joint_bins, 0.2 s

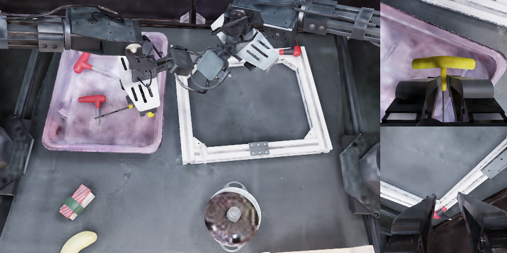R joints -27 12 2 -11 78 -69, 217 -133 137, 13 -15 -98, 70 71 -1, 27. L joints 18 11 9 0 73 -7, 110 112 117, -2 7 -100, -92 -40 -1, 7. Camera -232 -25 778, 40 2 -92, 5 -100 0

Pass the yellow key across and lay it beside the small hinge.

139 126 127 127 127 117 107 133 135 118 127 131 104 0
